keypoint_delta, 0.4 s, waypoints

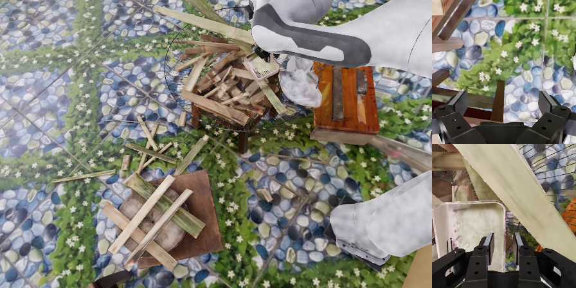R 165 651 574, 15 99 7, 88 -17 45, 24. L -127 669 -169, 1 100 -3, 79 -2 -61, 85. Camera 987, -2 92 38, 100 2 0

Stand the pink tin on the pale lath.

R501500499521497512479505490
